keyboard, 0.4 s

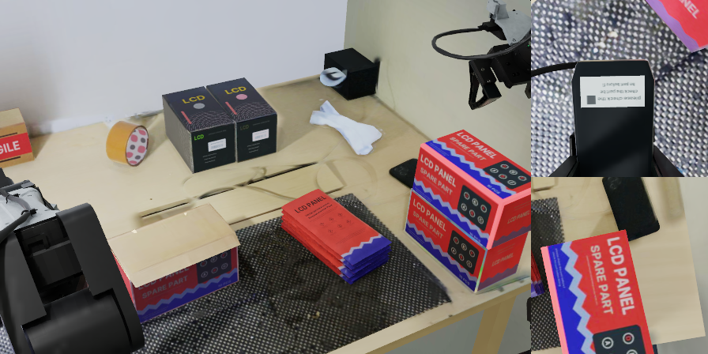R 361 470 855, -14 89 44, 95 -1 32, 98. L -285 672 616, 5 93 35, 99 1 -17, 32. Camera 779, 0 59 81, 100 0 0

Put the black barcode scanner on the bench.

L> a3 f49 s7 k1 q2 l1 x4
